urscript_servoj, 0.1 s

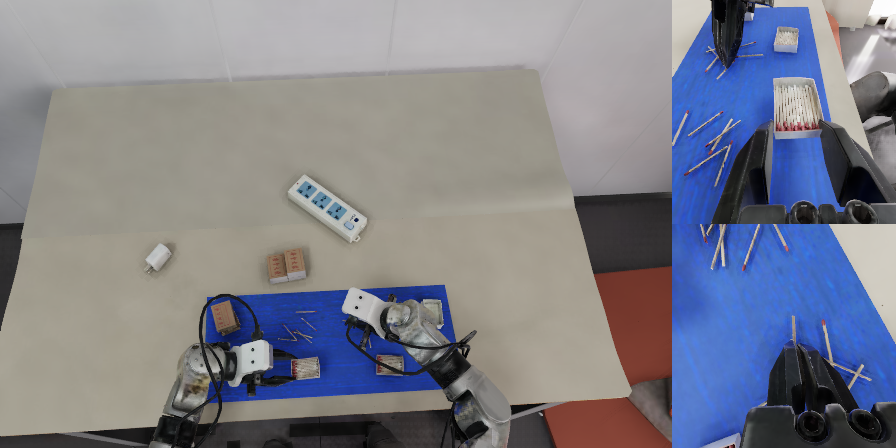R joints -55 -31 46 16 20 46 44, 336 -31 15, 20 52 -83, 93 -36 1, 1. L joints -16 46 -12 2 -19 9 -75, 242 91 54, 5 -88 -48, -100 -6 1, 31. Camera 60 19 1020, 44 -1 -90, 0 -100 1
servoj([-0.9617, -0.5396, 0.7984, 0.2772, 0.3458, 0.8103, 0.7702]) # right
rq_move(253) # right
servoj([-0.2756, 0.8005, -0.2061, 0.0346, -0.3256, 0.1525, -1.3167]) # left
rq_move(157) # left

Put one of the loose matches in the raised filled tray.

servoj([-1.0462, -0.5756, 0.8052, 0.1455, 0.3681, 0.9066, 0.8458]) # right
rq_move(255) # right
rq_move(161) # left
